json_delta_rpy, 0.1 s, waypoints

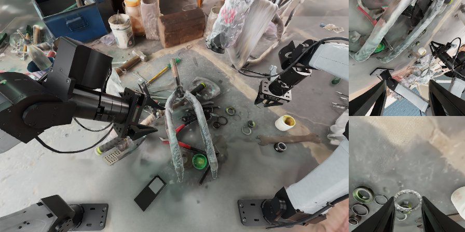R 377 -367 70, 4 5 -100, -32 -95 -6, 38. L 228 42 226, 13 -74 -65, 74 -36 57, 57. Camera 56 0 551, 48 -2 -88, -2 -100 1

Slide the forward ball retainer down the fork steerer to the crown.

{"right": {"position": {"x": -27.0, "y": 52.3, "z": 35.9}, "rotation": {"roll": 4.0, "pitch": -9.1, "yaw": -0.2}, "grip": 0.33}, "left": {"position": {"x": 0.0, "y": 0.9, "z": 0.5}, "rotation": {"roll": 0.4, "pitch": 0.1, "yaw": 0.1}}}
